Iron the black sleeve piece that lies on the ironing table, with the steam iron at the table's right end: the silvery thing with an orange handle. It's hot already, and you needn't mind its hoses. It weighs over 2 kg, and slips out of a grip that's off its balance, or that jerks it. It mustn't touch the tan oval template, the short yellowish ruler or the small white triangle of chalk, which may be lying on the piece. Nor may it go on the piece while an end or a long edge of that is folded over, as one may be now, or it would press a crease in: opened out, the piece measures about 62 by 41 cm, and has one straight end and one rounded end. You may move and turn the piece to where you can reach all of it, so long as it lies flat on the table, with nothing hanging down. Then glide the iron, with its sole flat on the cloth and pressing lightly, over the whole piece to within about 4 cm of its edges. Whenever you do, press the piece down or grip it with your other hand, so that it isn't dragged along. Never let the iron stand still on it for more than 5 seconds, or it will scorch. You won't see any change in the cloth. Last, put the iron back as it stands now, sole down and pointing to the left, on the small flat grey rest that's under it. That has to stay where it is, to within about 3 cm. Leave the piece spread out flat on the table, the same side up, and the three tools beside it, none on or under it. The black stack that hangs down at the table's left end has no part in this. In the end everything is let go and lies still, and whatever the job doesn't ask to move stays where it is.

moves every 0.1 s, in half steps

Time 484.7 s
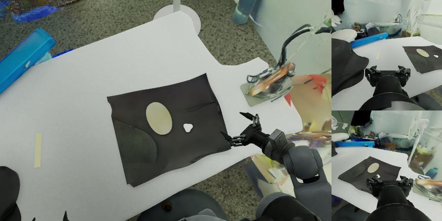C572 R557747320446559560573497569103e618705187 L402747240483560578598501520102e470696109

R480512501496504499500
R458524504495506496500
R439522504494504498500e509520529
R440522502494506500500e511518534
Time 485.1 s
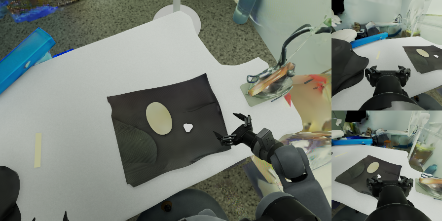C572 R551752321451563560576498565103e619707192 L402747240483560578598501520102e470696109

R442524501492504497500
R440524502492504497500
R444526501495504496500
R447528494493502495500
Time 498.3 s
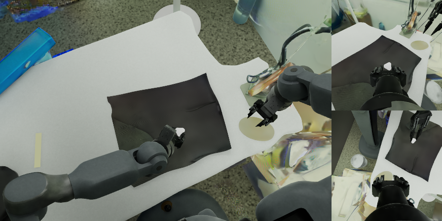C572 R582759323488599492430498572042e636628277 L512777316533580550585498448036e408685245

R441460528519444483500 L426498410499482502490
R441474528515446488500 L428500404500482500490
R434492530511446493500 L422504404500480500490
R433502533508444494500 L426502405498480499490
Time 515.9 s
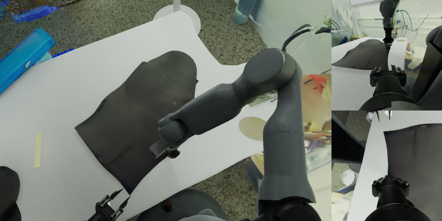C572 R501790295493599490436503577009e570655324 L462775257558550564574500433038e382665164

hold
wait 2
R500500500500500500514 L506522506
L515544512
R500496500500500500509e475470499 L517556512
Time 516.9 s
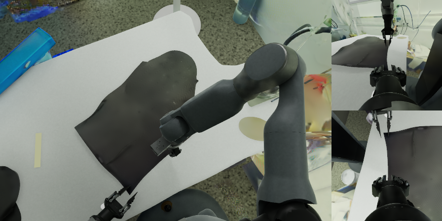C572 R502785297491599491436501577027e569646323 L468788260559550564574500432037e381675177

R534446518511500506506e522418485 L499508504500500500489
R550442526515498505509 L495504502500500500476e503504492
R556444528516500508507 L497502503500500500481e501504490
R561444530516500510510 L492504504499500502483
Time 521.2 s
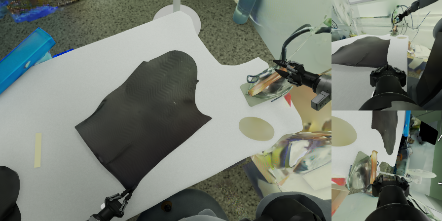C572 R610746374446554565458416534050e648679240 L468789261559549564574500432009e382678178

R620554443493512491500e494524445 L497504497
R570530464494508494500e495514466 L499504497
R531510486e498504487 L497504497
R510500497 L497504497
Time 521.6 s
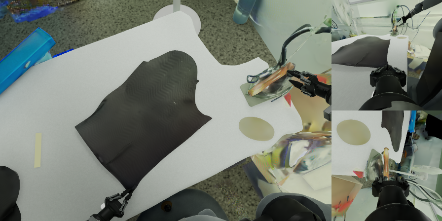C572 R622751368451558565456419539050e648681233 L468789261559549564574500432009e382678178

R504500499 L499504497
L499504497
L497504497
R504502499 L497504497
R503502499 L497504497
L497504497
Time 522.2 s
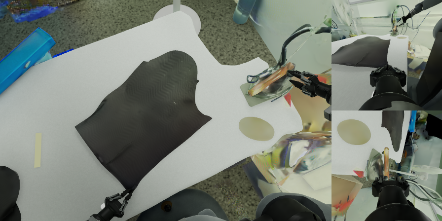C572 R623751368451558565456419539050e648681233 L468789261559549564574500432009e382678178

L499504497
L499504497
L497504497
L497504497
L499504497
L497504497
R492512504 L497504497
R484526509 L499504497
R475536517501500503500e507476534 L497504497
R473540522e509468546 L497504497
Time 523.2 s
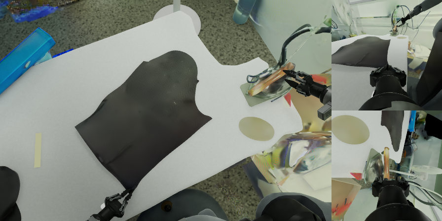C572 R619756371451556566457418538050e648680238 L468789261559549564574500432009e382678178

R473548522 L497504497
R475542529 L497504497
R471532539 L497504497
R474530537e497478563 L499504497
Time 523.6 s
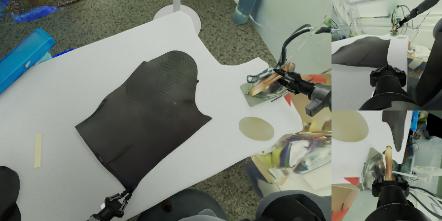C572 R613764377451557566457418539050e648677247 L468789261559549564574500432009e382678178

R482522527500502500495e498474552 L497504497
R490518516499500497495 L497504497
R497508508500500500471 L499504497
R500500506500500500473 L497504497
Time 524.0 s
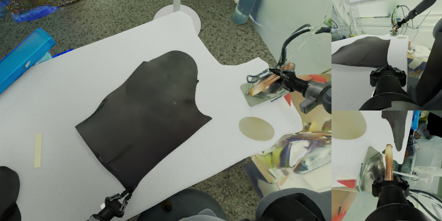C572 R611767379451558566457419539036e648674254 L468789261559549564574500432009e382678178

R501498504500500500482 L497504497
R501498504502500501488 L497504497
R501498504502500501488 L497504497
R501498503500502500488 L497504497
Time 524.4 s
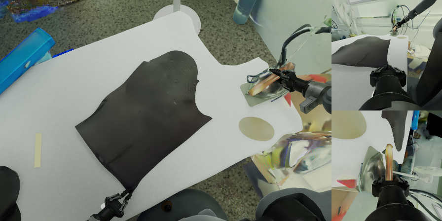C572 R611767380451557566457419539033e648674254 L468789261559549564574500432009e382678178

L497504497
L497504497
L497504497
L497504497
L497504497
L497504497
L497504497
L497504497
L497504497
L497504497
L497504497
L497504497
L497504497
L497504497
L497504497
L497506497
L497504497
L497504497
L497504497
L497504497
L497504497
L497504497
L497504497
R500496500 L497504497
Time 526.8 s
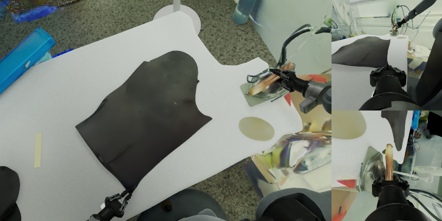C572 R611767380452558566457419540033e648674254 L468789261559549564574500432009e382678178

R500492500 L496504499
R500484500 L496504499
R497476501 L497504497
R494478506 L497504497
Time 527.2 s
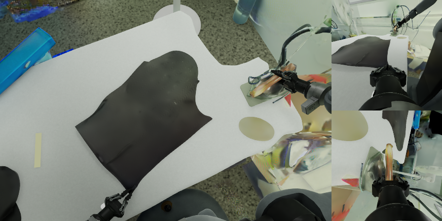C572 R613767378453560565456420542033e648674252 L468789261559549564573500432009e382678178

R490478511e502488507 L497506497
R487478512506498502490e501490509 L496504499
R486480514506498502490 L496504499
R488480515505498504490 L497504497
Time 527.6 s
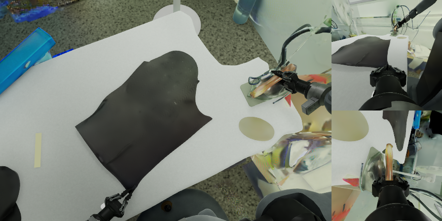C572 R613767377453560565456420542033e648673252 L468789261559549564573500432009e382678178

R488478515505498504490 L497504497
R488480515 L497504497
R489482513 L497504497
R492484512 L496504499
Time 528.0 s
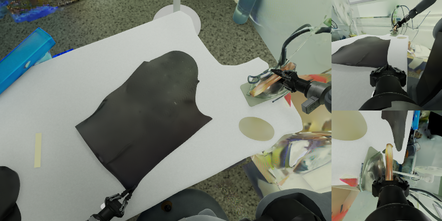C572 R612765379452558565457419540033e648673253 L468789261559549564573500432009e382678178

R495490507 L496504499
R499494504 L497504497
R499496504 L497506497
L496504499
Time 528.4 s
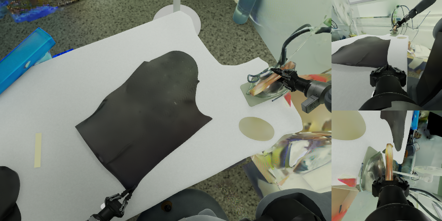C572 R611765379452558566457419540033e648673253 L468789261559549564573500432009e382678178

L496504499
L497506497
L497504497
L496504499
R497498497 L496504499
R491494495 L497504497
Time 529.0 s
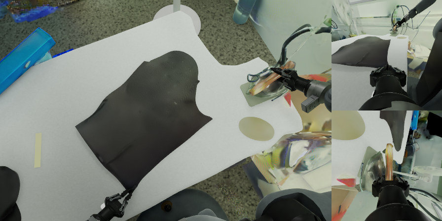C572 R611764379451558566457419539033e648673253 L468789261559549564573500432009e382678178

R483490494 L497506497
R480490491 L496504499
R471492487 L496504499
R463492485 L497504497
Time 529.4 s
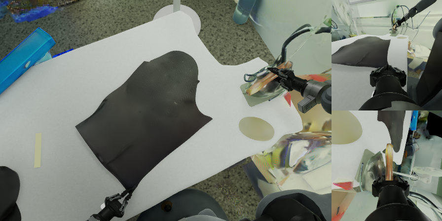C572 R606762378452558566457419539033e649673250 L468789261559549564573500432009e382678178

R451494482499500504490e503494491 L497504497
R447496481e502494494 L496504499
R442502479497498503490 L496504499
R438502478496498505490 L497504497
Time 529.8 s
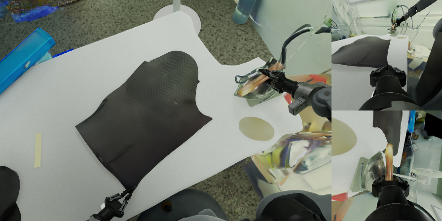C572 R596760376450556566460418540033e649673249 L468789261559549564573500432009e382678178

R437506475 L497504497
R435510473497498503490 L496504499
R435508474496498505490 L496504499
R432506476496498505490 L497504497
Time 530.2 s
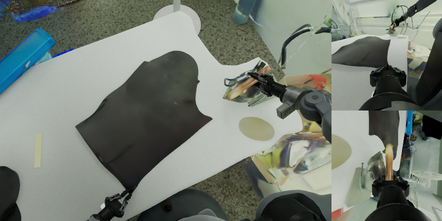C572 R584761372448556565462417541033e649673250 L468789261559549564573500432009e382678178

R432506476497498503490 L497506497
R431506473499498504490 L496504499
R431506473498498506490 L496504499
R432504476496498505490 L497504497
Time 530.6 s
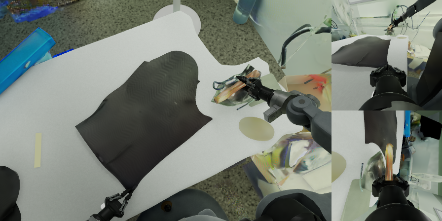C572 R572762368447555564465417543033e648673252 L468789261559549564573500432009e382678178

R430500483 L497504497
R428500487499496502490 L496504499
R436502490 L496504499
R443502492 L497504497
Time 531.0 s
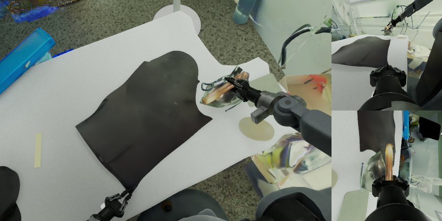C572 R560762368446555564466417544033e647671259 L468789261559549564573500432009e382678178

R452500498e492504529 L497504497
R453498500e493512521 L496504499
R456500499 L496504499
R460500500 L497504497
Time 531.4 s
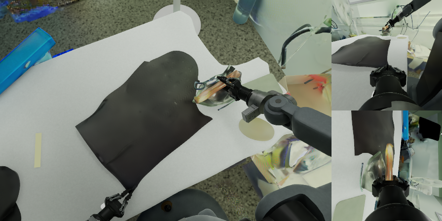C572 R553762369446555564466417544033e645673264 L468789261559549564573500432009e382678178

R459500502499496502490 L497504497
R458500504 L496504499
R461500507502496501490 L496504499
R462500510 L497504497
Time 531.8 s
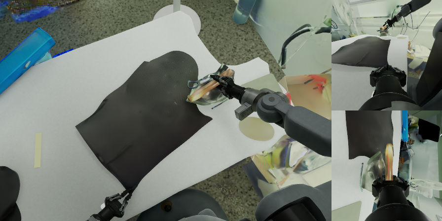C572 R546762371445555563466416543033e643681264 L468789261559549564573500432009e382678178

R461500514500494500490 L497506497
R456500516500492500490 L496504499
R457500521502492501490 L496504499
R456500522502492501490 L497504497
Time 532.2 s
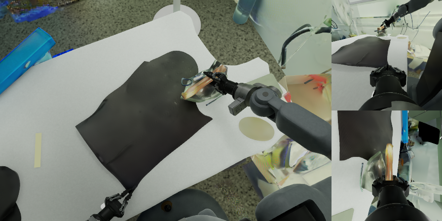C572 R539763375442555561465416542033e639690266 L468789261559549564573500432009e382678178

R453500525502490501490 L497504497
R452500527502490501490 L496504499
R451498531502490501490 L496504499
R447500534500488500490 L497504497
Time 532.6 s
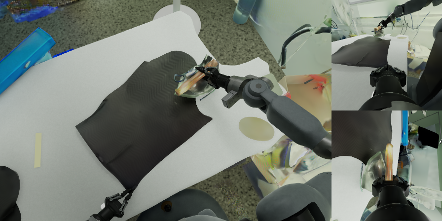C572 R531764381439555557462416540033e633699271 L468789261559549564573500432009e382678178

R445500535500488500490 L497504497
R444498537502488501490 L496504499
R442498539502488501490 L496504499
R442498539502488501490 L497504497
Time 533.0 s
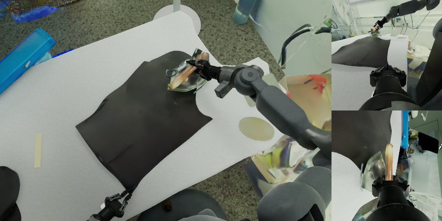C572 R522765389434555552459416537033e623706278 L468789261559549564573500432009e382678178

R440498538502488501490 L497504497
R440498538500488500490 L496504499
R443500535500488500490 L496504499
R445500534502490501490e441524534 L497504497
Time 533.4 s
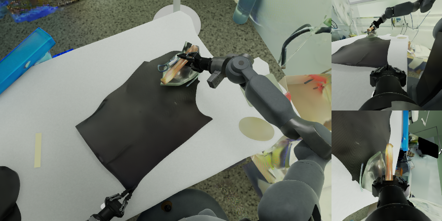C572 R512766397431555547456416533033e613710286 L468789261559549564573500432009e382678178

R452504527502492501490e446520527 L497504497
R456506522499494502490 L496504499
R467498514 L497504497
R472500507 L497504497
